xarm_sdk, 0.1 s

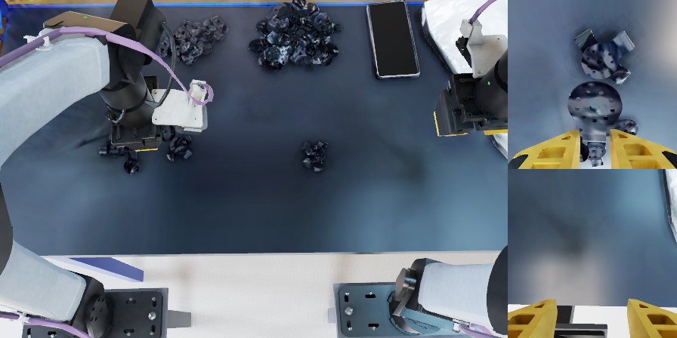R 232 -304 144, 0 0 -100, 1 -100 0, 45. L 274 153 60, 1 2 -100, -100 -6 -1, 15. Camera -12 -23 701, 33 2 -95, -2 -100 -3
right.set_servo_cartesian([231.9, -303.9, 143.8, 179.7, 0.2, 0.4])
right.set_gripper_position(408)
left.set_servo_cartesian([274.5, 153.3, 59.6, -179.3, 1.0, -86.6])
left.set_gripper_position(138)

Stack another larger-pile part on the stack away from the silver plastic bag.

right.set_servo_cartesian([231.8, -303.8, 143.8, 179.7, 0.2, 0.5])
right.set_gripper_position(411)
left.set_servo_cartesian([270.7, 152.4, 60.2, -180.3, 0.4, -86.4])
left.set_gripper_position(0)
